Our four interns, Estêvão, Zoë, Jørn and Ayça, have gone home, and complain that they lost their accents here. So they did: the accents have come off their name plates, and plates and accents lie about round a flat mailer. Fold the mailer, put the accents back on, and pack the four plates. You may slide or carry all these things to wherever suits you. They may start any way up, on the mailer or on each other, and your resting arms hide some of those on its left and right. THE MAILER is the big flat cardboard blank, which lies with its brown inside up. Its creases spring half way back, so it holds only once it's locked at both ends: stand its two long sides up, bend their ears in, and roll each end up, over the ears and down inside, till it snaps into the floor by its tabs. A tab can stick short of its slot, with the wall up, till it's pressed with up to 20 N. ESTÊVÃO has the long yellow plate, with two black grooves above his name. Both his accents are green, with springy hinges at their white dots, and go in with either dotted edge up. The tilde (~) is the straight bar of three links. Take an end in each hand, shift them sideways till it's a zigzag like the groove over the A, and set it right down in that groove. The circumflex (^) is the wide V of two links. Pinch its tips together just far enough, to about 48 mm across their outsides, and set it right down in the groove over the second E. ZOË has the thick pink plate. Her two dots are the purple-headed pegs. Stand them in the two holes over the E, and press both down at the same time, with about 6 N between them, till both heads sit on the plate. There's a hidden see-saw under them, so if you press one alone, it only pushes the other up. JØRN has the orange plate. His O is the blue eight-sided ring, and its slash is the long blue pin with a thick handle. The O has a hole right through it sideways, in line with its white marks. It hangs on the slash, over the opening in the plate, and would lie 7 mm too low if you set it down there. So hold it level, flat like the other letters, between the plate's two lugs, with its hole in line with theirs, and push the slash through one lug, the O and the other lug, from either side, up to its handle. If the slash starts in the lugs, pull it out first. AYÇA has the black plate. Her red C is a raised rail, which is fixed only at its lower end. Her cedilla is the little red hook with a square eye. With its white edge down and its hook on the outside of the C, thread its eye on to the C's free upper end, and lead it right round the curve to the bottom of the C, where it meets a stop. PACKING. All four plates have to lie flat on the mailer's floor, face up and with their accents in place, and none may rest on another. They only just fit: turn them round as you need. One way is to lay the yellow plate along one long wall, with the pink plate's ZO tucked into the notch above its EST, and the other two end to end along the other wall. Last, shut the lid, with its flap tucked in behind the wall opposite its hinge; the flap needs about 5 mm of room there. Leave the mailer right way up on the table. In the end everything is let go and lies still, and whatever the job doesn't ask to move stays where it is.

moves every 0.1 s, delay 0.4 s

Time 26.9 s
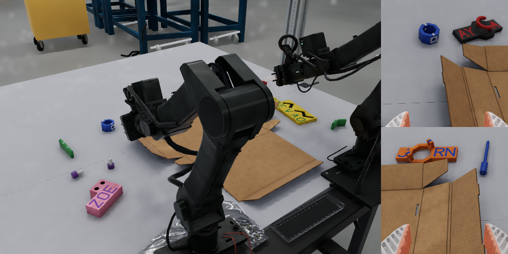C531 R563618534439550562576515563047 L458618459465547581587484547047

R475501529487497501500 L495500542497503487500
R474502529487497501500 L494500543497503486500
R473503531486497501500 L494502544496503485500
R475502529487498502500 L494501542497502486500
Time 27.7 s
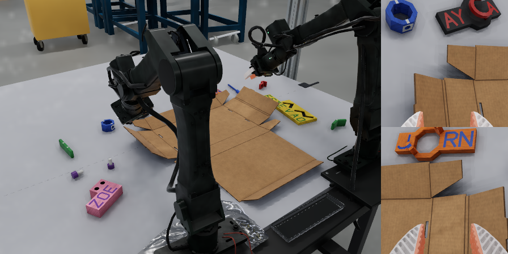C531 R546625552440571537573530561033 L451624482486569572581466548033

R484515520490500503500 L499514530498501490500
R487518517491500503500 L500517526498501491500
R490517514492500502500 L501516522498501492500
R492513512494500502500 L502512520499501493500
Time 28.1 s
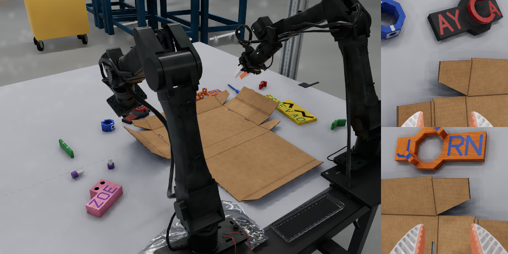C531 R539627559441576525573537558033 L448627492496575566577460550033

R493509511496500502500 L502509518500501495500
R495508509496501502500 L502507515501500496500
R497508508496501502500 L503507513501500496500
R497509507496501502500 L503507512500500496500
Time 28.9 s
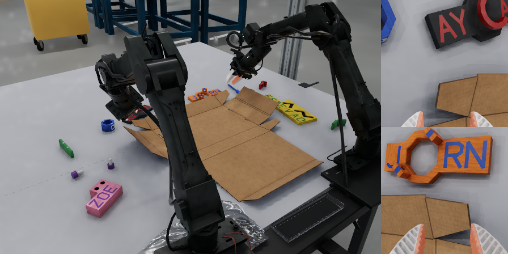C531 R533635565441579516572543554033 L446635500504579562573455552033

R500502504498501502500 L503501508
R500501504 L503500508
R501501504 L503501508
R501501504 L503501508
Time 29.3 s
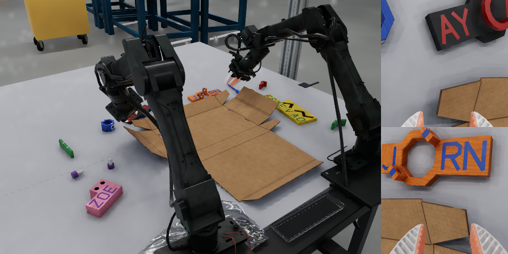C531 R532638566441579514572545553033 L446638501506579560572455553033

R501501504 L503501508
R501501504 L503501508
R500501504 L503501508
R500501504 L503500507
R499502503 L502500505
R499501502 L500499503
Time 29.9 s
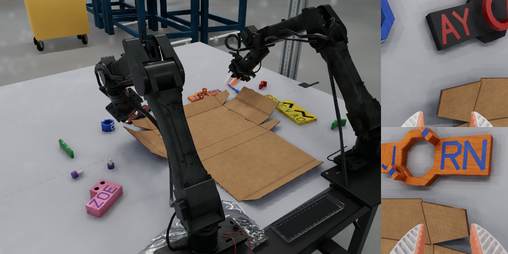C531 R533638566440579514572545553033 L446638502506579561571454553033

R499501502 L499499502
R499501502 L499499502
R499501502 L499499502
R500501502 L499499502
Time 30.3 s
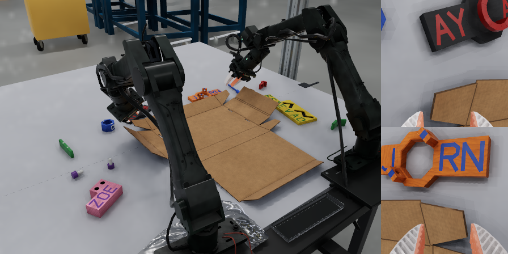C531 R533638566440579514572546552033 L447638503507579561571453553033

R500501502 L499499502
hold
hold
hold
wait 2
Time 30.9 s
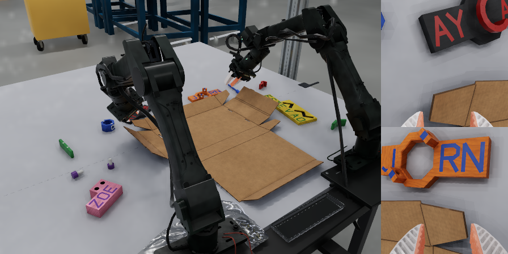C531 R533638566440578514572546552033 L447638503507579561571453552033

hold
hold
hold
hold
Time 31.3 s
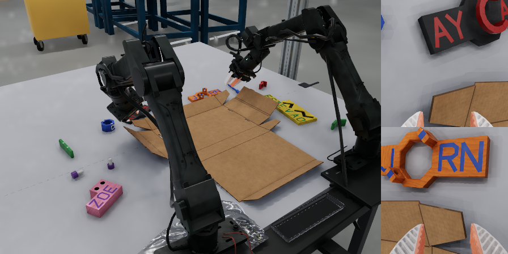C531 R533638567439578514572547552033 L447638504507578562571453552033

R498502499 L500502500
R496504498 L500504501
R496510497 L502510501
R496516495 L503515501
R496522492 L504520501
R496528489497499497500 L505524499
R497531487496499497500 L506527497497500499500
R497531488496499497500 L507527496496500499500
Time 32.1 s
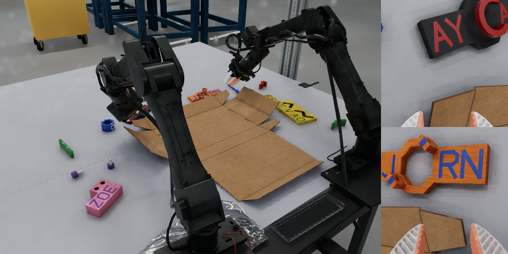C531 R532638569438577516571547552033 L446639505506577563572452551033

R495526486497499497500 L510525495496500498500
R493522484497499497500 L511523496496500498500
R490516481498499497500 L512517495494499500500
R488513480498498496500 L512513495493499501500
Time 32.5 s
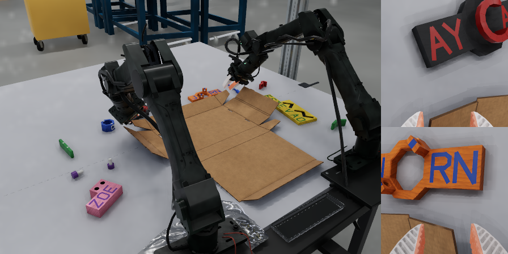C531 R531644569438577516571547552033 L447643508506576565572452550033

R491508480500498492500 L512508495490499504500
R493504481502499488500 L510503495488500507500
R494498483504499484500 L507495499488500511500
R492490486507498483500 L504490501488500514500
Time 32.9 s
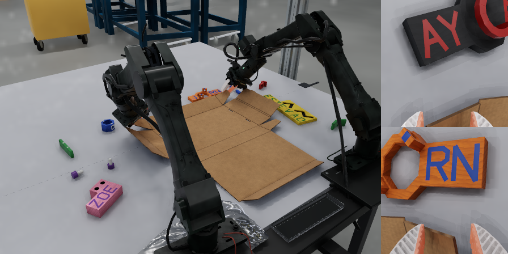C531 R529647567438577515571548552033 L450646509507577563572452550033

R489484491510498484500 L504491502487500515500
R489483491511497483500 L504493503487501515500
R487485490511497482500 L504496505487501516500
R486487491512497482500 L503497505487500516500
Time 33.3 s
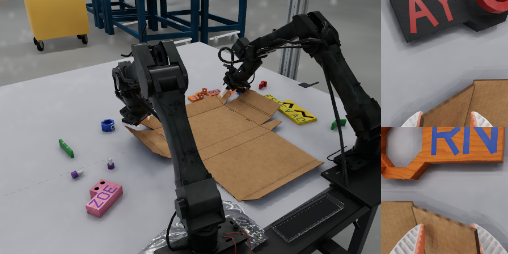C531 R528649562449585513577538551033 L456645508504586552575463555033

R486494492512497482500 L503498505487500516500
R488500491510498481500 L502499504488499514500
R493502494508499485500 L498500502492499511500
R494501495507499489500 L494500500495499509494
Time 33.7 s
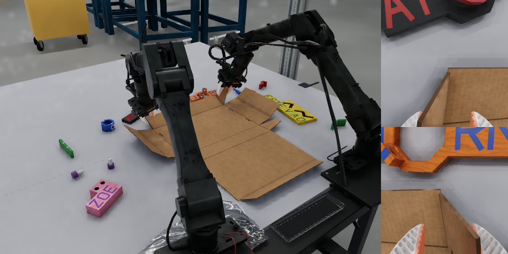C531 R525644559461590517580524554033 L460643511496591541579478557033

R496500495506499490500 L493500498495498507494
R499500497505499493488 L492499496496498506489
R501501499504499495488 L491500495497499505491
R502501499503499496495 L492501494498499504500
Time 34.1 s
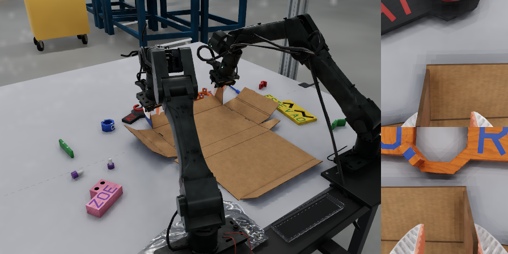C531 R521643557475594524582508557033 L463643513486594530581493558030

R502501499502499497491 L491501493498499503491
R504501500502499497491 L490501491498499503491
R505501501501499497489 L490501490498500502491
R505501500501498497493 L491501488497500502495
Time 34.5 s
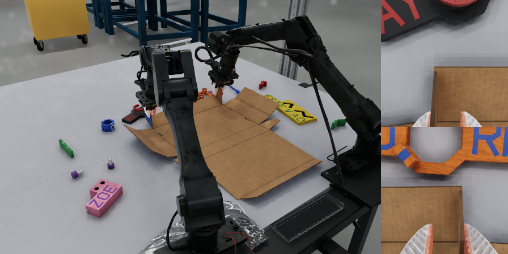C531 R521643557479594526582503557022 L462643513484594528581496559020

R504501499501498498493 L492499489497500501493
R500501495 L497498491
R499501494 L498497492
R499501494 L498497492
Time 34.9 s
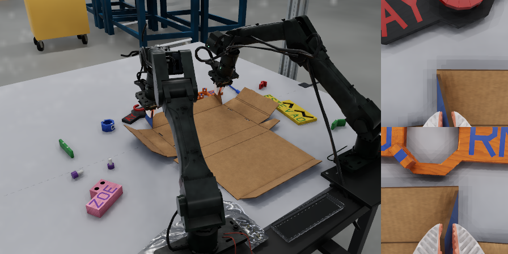C531 R523643559481594528583500556004 L460644513481594528581499559004

R499501494 L498497493
R499501494 L498497493
R499501494 L498497493
R499501494 L498497493
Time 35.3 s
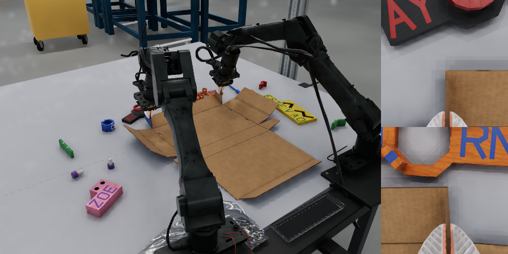C531 R523643559481594528582500557003 L459644513481594527581500558003

R500501495 L498497493
R501501496 L498497493
R501501496 L498497493
R501501497 L498497493
R501501497 L498497493
R501501497 L498497493
R501501497 L498497493
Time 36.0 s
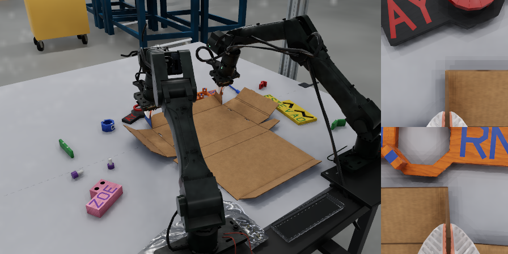C531 R523643559480594528582500557003 L459644513481594527581500558003

R501501498 L498497493
R501501498 L498497493
R501501498 L498497493
R501501498 L498497493
R501501498 L498497493
R501501498 L498497493
R501501498 L498497494
R501501498 L498497494
L498497495
L498497495
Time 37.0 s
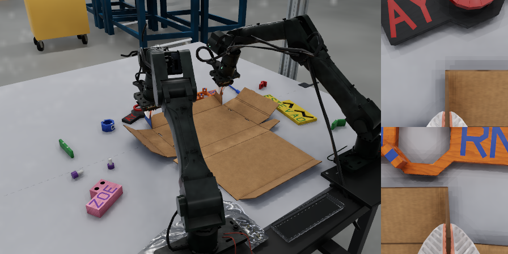C531 R523643558480594528582500557003 L459644512481594527581500558003

L498497495
L498496496
L498497495
L498497495
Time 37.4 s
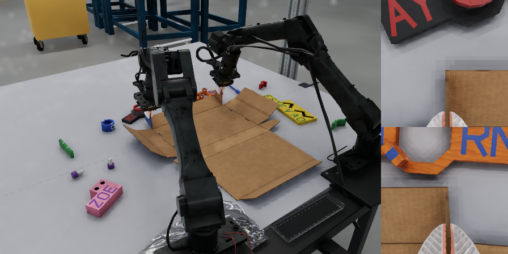C531 R523643558480594528582500558003 L459644512481594527581500558003

L498497495
L498497495
R501500497503500501499 L500496495503500502498
R501499495506501503499 L502495496506501504498
R505498492511502507499 L503494495510502508498
R507498490515503509499 L504494495513502511498
R508498487517504509499 L504494492515501513498
R509498486518504508499 L505494491515501513498
R510499485518505508499 L505494490515501512498
R511499486517505508499 L505495491515501512498
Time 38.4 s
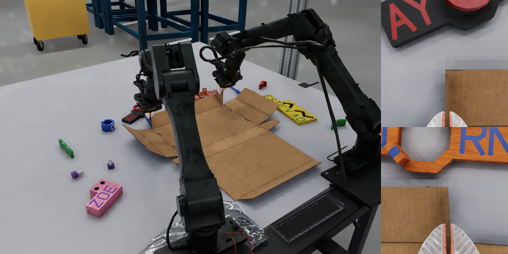C531 R525642557471588538582503557003 L459643512476588540583498555003

R509500488514505506499 L505495491512501510498
R507500490511504504499 L505496492509500508498
R505500494507504502519 L503496495505499505518
R503500497504503500519 L503496496502499503518
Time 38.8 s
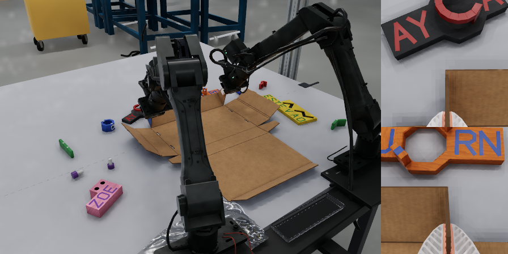C531 R527642553462575555584502555003 L460642511467575556585498553003

R500496501503503500512 L502495498501499502512
R496488508504503502500 L501491501502499502500
R496487509504503502500 L501490502502499503500
R496487509504503502500 L501490502502499502500
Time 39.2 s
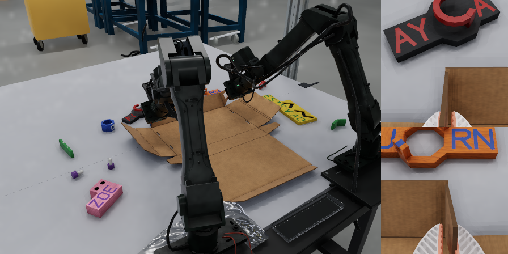C531 R530645548460568562584501554020 L462644508463568564586499551019

R499487511504503502507 L498490500502499502508
R501487513505503502507 L495489499502498503508
R503487514505503502510 L493490498502498503510
R503487514504503502507 L493489498502499503507
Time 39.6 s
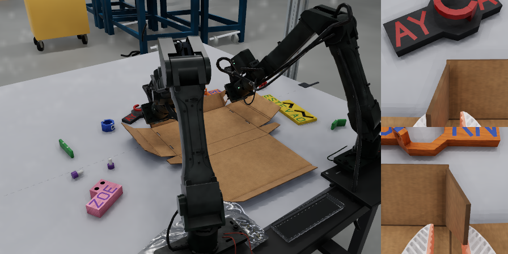C531 R530645548461568562584500554020 L462644508463568564586499551019

R503486514505503503510 L492488497503499503510
R504485515505503503507 L490488497503499503508
R505483514504503502500 L491484496501499502500
R503479512503502501500 L493481497
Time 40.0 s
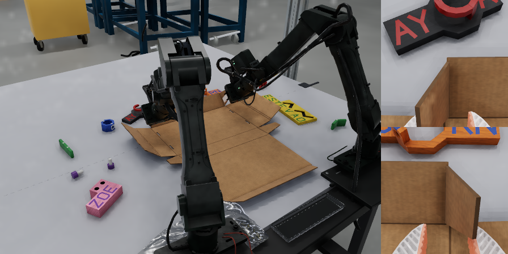C531 R531645548461568561584500554031 L462644508463568563586499551031

R503470508501502500500 L497473495499499500500
R501459507500502501500 L499466495497500499500
R498448509500502502500 L500459497497500498500
R494442511501502504500 L499450502500499499500
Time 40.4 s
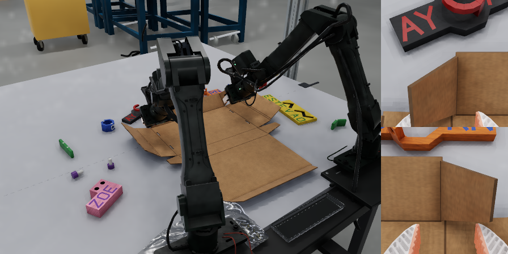C531 R533647547463570560585499553039 L461645506463569562585499552040

R498444508500502505500 L500450499502499497500
R503449505498503506500 L501454494502499496500
R511460498497503508500 L503465484503500493500
R516467494496502511500 L505474476505500491500
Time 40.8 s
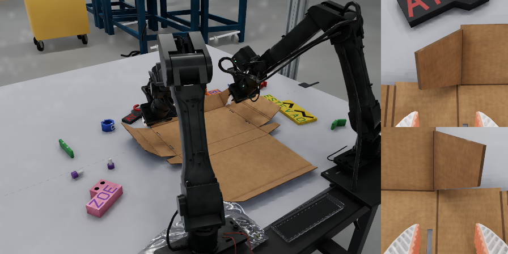C531 R537642543469579553584497554039 L463641500467578553586502551040

R523477486494502511500 L508484467504500489500
R526486480491501511494 L511494461502501487493
R525489479490501511494 L513498460502501486493
R524489478490501511500 L513498460502501486500
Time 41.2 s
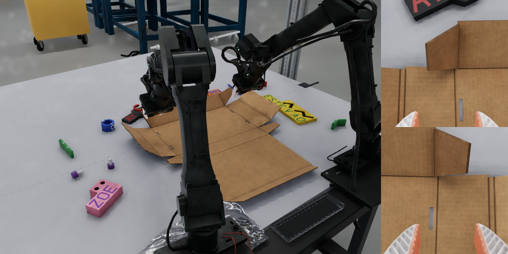C531 R541634539468582547584502554039 L465632495473581552586496550040

R524488479491501512500 L514497461503502486500
R524488478491500513500 L514497461503502486500
R524488478491500513500 L515498461503502485500
R523491478492500513500 L515500461504502485500
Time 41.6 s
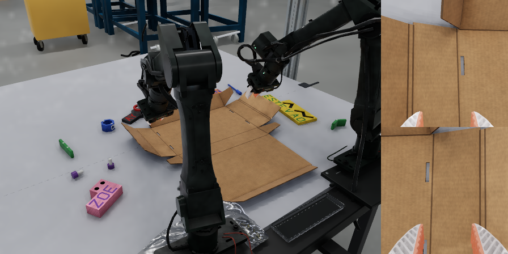C531 R551634530463586536583513554034 L468632482484584552585485550034

R520492480493500513500 L515501464504502486500
R517493483494499512500 L513501469504502488500
R512493488496498510500 L511500476504502490500
R507496493499498508500 L509504482503502493500
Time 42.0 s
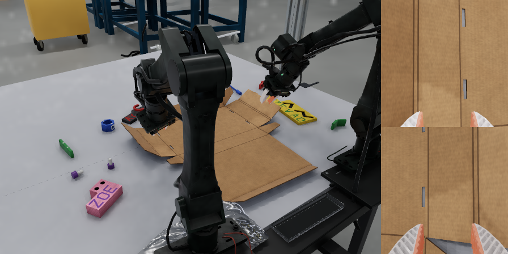C531 R563635518455586524582530549034 L473632466499584554581469549034

R504498498501498507500 L507506487502502495500
R503499502502499506500 L505508491502502497500
R501497505503500505500 L502505494503502499500
R501496506503500504500 L501504495503502500500
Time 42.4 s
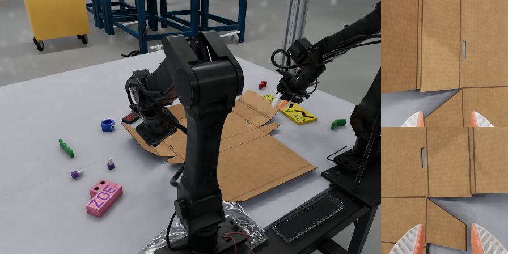C531 R569636512448584516580540545034 L476633458508582556577459549034

R501496507504500504500 L500503495503501500500
R501496509504500504500 L499503495
R501497508504500504500 L500504495502501500500
R500495509504500504500 L499502497
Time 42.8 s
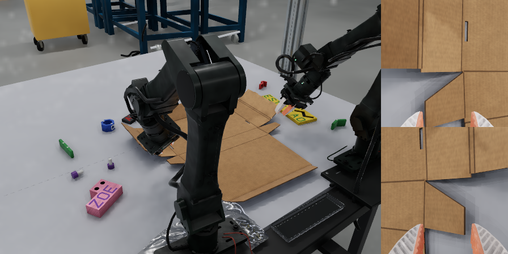C531 R571639508445583512578545544034 L478637454513581557575454548034

R499494510504500503500 L499500498
R498491512505500503500 L498498500
R498491512505500502500 L497498500
R498492512505500502500 L497498500
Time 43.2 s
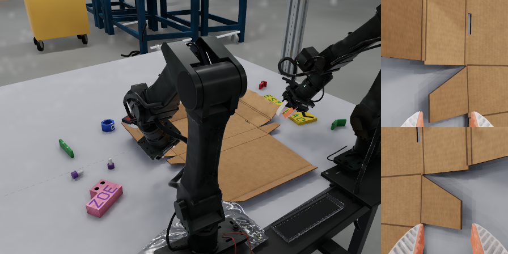C531 R572641507444582511577547543034 L479639452515581557574453548034

R498492512505501502500 L497498500
R498492512505501502500 L497498500
R498492512505501502500 L497498500
R498491512505501502500 L497498501
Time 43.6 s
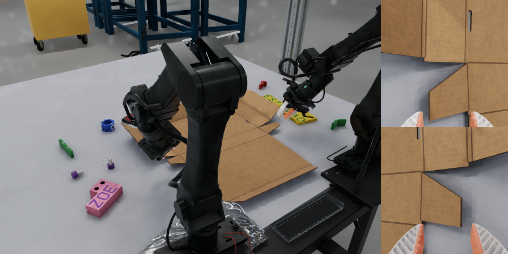C531 R572641506443581511576547544034 L479639452515580557574452547034

R498491512505501502500 L498498501
R498491512505501502500
R498491512505501502500
R498491512505501502500
R498491512505501502500
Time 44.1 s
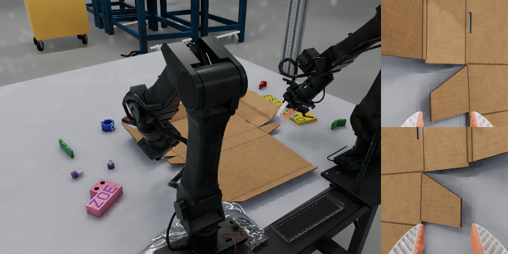C531 R572641506443581511576547544034 L479639452515580558575452547034

R499492511504501501500
R499494509503500501500
R498494508
R498494507
R497494506
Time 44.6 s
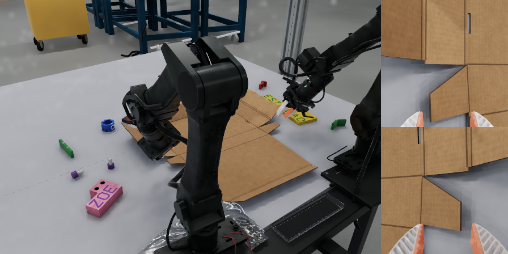C531 R572641508442581513576547544034 L479638452515580558575453546034

R497494507
R497494507
R497494507
R497494507
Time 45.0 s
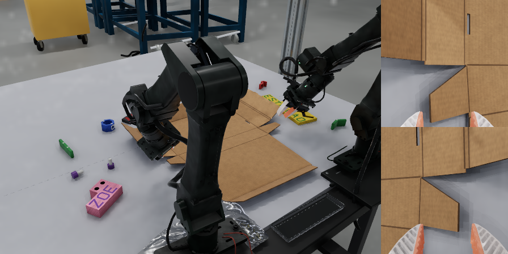C531 R573640508442581513576547544034 L479638452514580559575453546034

R497494507
R498495506
R499497504
R499499502
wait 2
R498501500 L501503500
R497504500 L502505501
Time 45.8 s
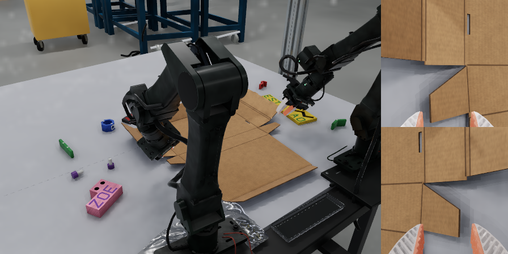C531 R572639509442580514576547545034 L479638452514580559575453546034

R496511498 L503511501
R495518495 L504517502
R497525491496500498500 L505523502497501498500
R498530486494501497500 L507528501495500497500
R498531485494501497500 L508529501496501497500
R498531486494502496500 L509528501496500497500
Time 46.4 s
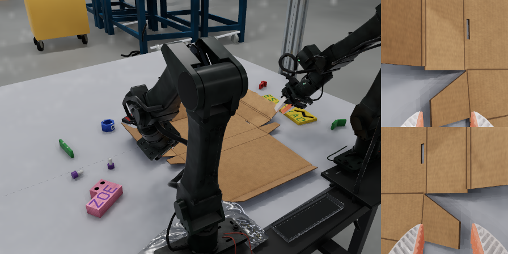C531 R571639512440578518575546547034 L478639453513578561576453545034

R499528486494502496500 L510525501496500497500
R499525485495502496500 L512521501495500497500
R499519485495502496500 L512515501496500497500
R498515484495502496500 L512511502496499497500
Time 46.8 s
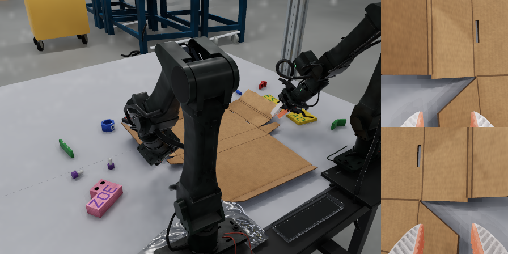C531 R568645512439577518574547548034 L478645455512578561577453544034

R498511485497503496500 L513508502497499499500
R498509486498504495500 L513506502497498500500
R499505487502505494500 L511503502497497504500
R499499490507506493500 L509497503499495509500
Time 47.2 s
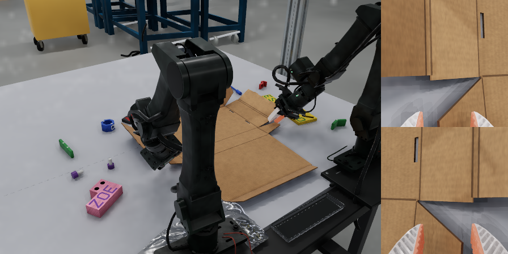C531 R565649510439577517573548548034 L480648456513578561577453544034

R498496491511507493500 L508491505501494513500
R498496491513508493500 L508490506501493515500
R499499492514509492500 L506493506501492516500
R501501494515510491500 L505495505501492517500
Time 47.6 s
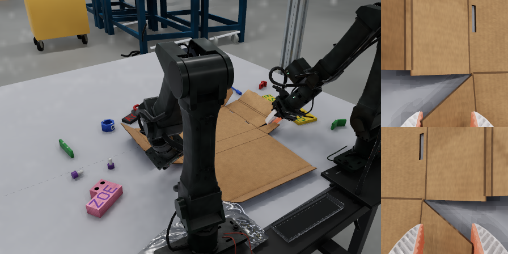C531 R563648508442579521576543549034 L483649457509580560578457545033

R502503495516511491500 L504496504502492518500
R503503496516511491500 L504496504502492518500
R503504496517511491500 L505497504502492519500
R503504497518511491500 L505498505503492519500
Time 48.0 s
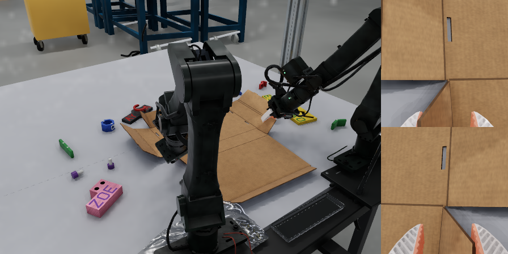C531 R558644506445576535578531555034 L487645460494578563584469546033

R504508496518510491500 L505501505503493519500
R506509497518510491500 L504506502501493518500
R510509499512509493500 L501507499499494513500
R512508500509508494500 L499507498499495510500
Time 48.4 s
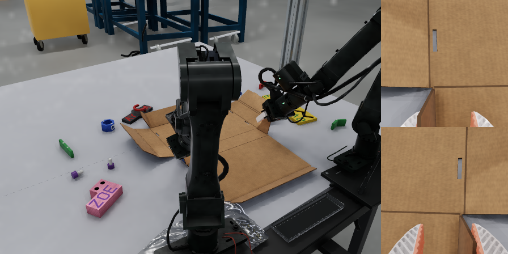C531 R554643503449572548580519556034 L491643462480573566587482546033

R511506500507507495500 L501506499499496508500
R512507500505505496494 L499507497498497505494
R514506502503505497494 L496507495498497503494
R513506501502504497490 L497506496498498502491
